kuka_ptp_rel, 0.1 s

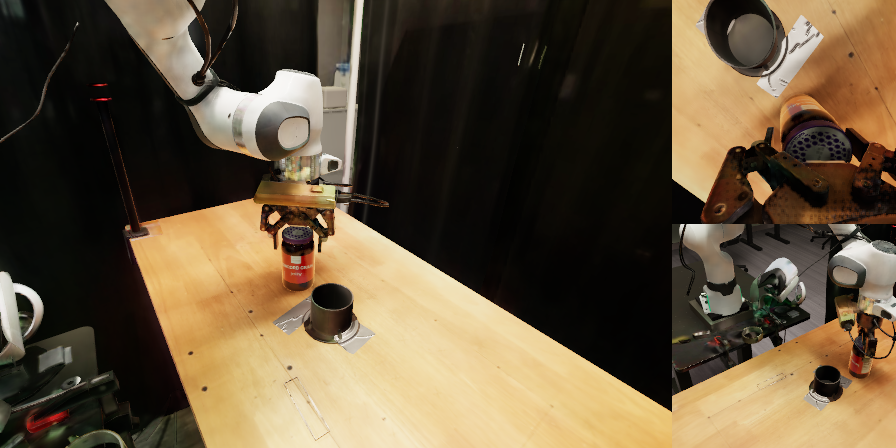R joints 16 29 5 -111 -5 140 -31, 578 226 89, -1 0 -100, -82 57 1, 89. Camera 307 -314 472, 50 73 -47, 84 -54 5

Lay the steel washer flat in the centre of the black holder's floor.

PTP_REL {A1 -0.08, A2 -1.27, A3 0.13, A4 0.03, A5 0.20, A6 -1.26, A7 -0.12}
